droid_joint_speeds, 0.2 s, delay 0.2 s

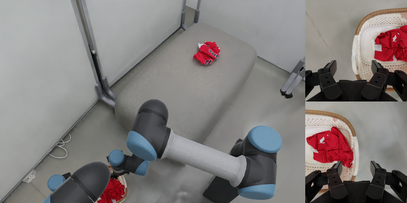R joints -163 -11 93 -171 -90 48, 512 45 220, -1 0 -100, -52 -85 0, 56. L joints -188 -9 79 -160 -90 24, 663 293 220, -1 0 -100, -53 -85 0, 68. Camera 124 305 1677, 30 -45 -84, -83 -56 0

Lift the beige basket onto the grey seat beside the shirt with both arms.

[-0.01, 0.06, -0.05, 0.01, 0.01, 0.00, 0.40, 0.00, 0.06, -0.05, -0.01, 0.00, 0.00, 0.42]
